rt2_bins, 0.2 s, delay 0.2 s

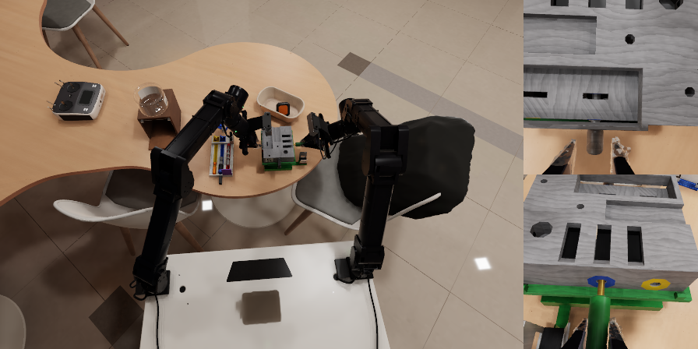R 421 -187 78, 3 84 -55, 100 -4 0, 14. L 426 -18 91, -2 -47 -88, -100 4 0, 23. Camera -139 -7 927, 47 -2 -88, -7 -100 -1

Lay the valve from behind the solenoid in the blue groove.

0 128 128 128 128 128 128 255 128 127 124 128 128 128 191
